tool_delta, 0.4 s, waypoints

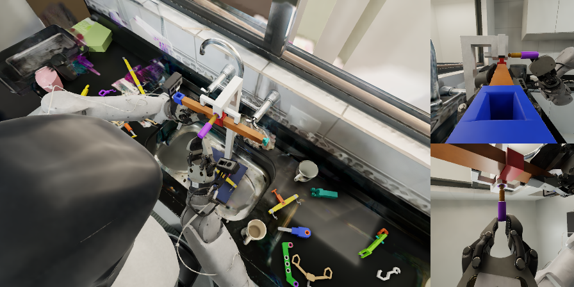R -35 571 301, 5 -63 78, -75 50 44, 16. L -29 606 411, 69 -56 -45, -55 -1 -83, 19. Camera 931, 0 89 45, 100 0 0

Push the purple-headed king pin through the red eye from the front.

R505499505500500500484 L500500500500500500488
